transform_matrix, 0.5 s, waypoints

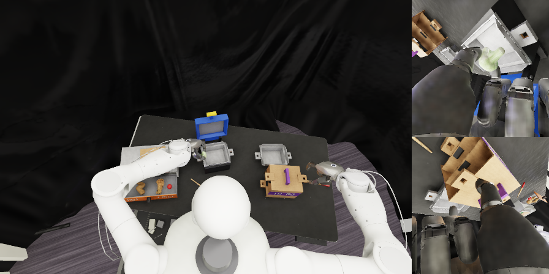R 388 -472 182, 1 27 -96, -100 3 0, 54, tips -47 -66 205, -45 -133 203, -23 -72 106, -6 -78 95, 15 -80 89. L 501 55 159, -14 -39 -91, 98 6 -17, 32, tips -45 79 199, -44 123 200, -18 76 104, 0 81 93, 21 83 87. Camera 10 32 1243, 48 1 -88, 2 -100 0
right matrix: -0.029 -1.000 0.008 0.388 -0.961 0.030 0.274 -0.472 -0.274 0.000 -0.962 0.182; gripper: 0.054; thumb: -0.047 -0.066 0.205; index: -0.045 -0.133 0.203; middle: -0.023 -0.072 0.106; ring: -0.006 -0.078 0.095; little: 0.015 -0.080 0.089
left matrix: -0.123 0.983 -0.135 0.501 0.917 0.060 -0.394 0.055 -0.379 -0.172 -0.909 0.159; gripper: 0.032; thumb: -0.045 0.079 0.199; index: -0.044 0.123 0.200; middle: -0.018 0.076 0.104; ring: 0.000 0.081 0.093; little: 0.021 0.083 0.087

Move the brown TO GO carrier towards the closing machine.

right matrix: -0.029 -1.000 0.007 0.387 -0.961 0.029 0.274 -0.472 -0.274 0.001 -0.962 0.170; gripper: 0.057
left matrix: -0.002 0.975 -0.223 0.529 0.942 -0.073 -0.328 -0.031 -0.336 -0.211 -0.918 0.119; gripper: 0.023
